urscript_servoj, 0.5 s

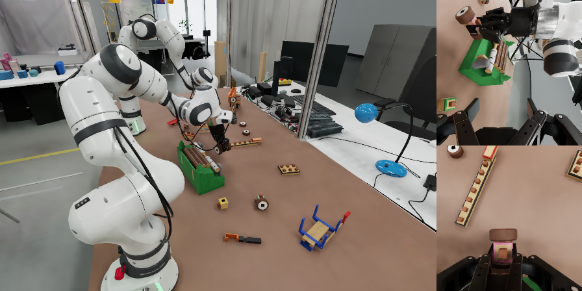R joints -69 -41 119 -120 47 148 10, 416 -54 104, 27 7 -96, 23 -97 -1, 32. L joints -14 17 -7 -126 -63 96 63, 336 152 210, -58 -76 -30, -31 -14 94, 84. Camera 53 -936 716, 30 79 -53, 93 -36 0
servoj([-1.1987, -0.7169, 2.0733, -2.0934, 0.8176, 2.5867, 0.1687]) # right
rq_move(162) # right
servoj([-0.2401, 0.3037, -0.1191, -2.1932, -1.1020, 1.6706, 1.1050]) # left
rq_move(10) # left

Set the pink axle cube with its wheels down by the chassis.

servoj([-1.2703, -0.8093, 2.1285, -2.0300, 0.8639, 2.5671, 0.2277]) # right
rq_move(255) # right
servoj([-0.2381, 0.3117, -0.1142, -2.1725, -1.0750, 1.6420, 1.0941]) # left
rq_move(12) # left
